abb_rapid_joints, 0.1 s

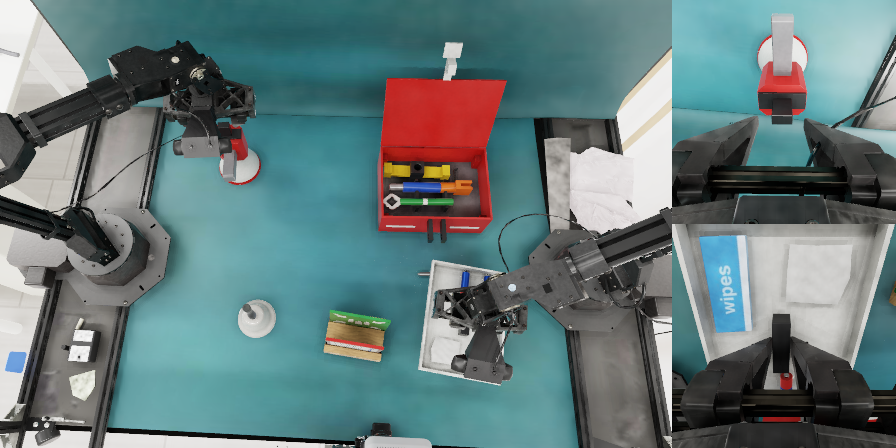R joints 20 -8 44 2 53 -62, -100 -221 85, -3 1 -100, 13 99 1, 16. L joints 42 -11 23 6 75 124, 224 252 196, 12 2 -99, -11 99 1, 40. Camera -254 9 988, 34 2 -94, 5 -100 0
T_ROB_R: MoveAbsJ [20.4,-8.0,43.8,1.9,52.7,-62.0], vmax, fine, tool0;
T_ROB_R: g_MoveTo 15.9;
T_ROB_L: MoveAbsJ [41.8,-11.0,22.8,6.1,74.5,124.3], vmax, fine, tool0;
T_ROB_L: g_MoveTo 39.6;

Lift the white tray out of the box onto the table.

T_ROB_R: MoveAbsJ [25.6,-1.5,45.3,2.5,45.3,-65.1], vmax, fine, tool0;
T_ROB_R: g_MoveTo 0.0;
T_ROB_L: g_MoveTo 40.0;
